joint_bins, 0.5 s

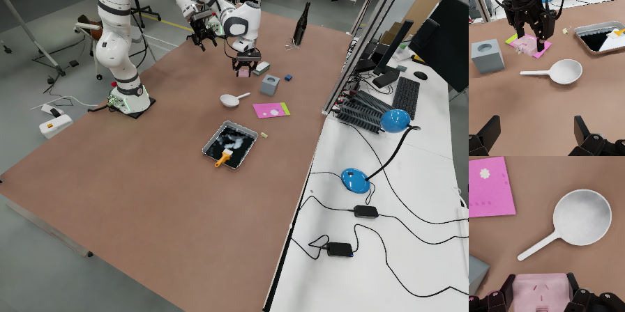R joints 31 19 9 -112 -2 131 98, 470 -139 152, -2 2 -100, -84 -54 1, 65. L joints 30 -44 -106 -126 13 162 -81, 229 -90 212, 72 -25 -64, -33 -94 0, 87. Camera 853 -1153 867, -20 54 -82, 90 44 7

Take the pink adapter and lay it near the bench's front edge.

133 104 142 96 129 137 97 76 127 128 128 128 127 128 129 254
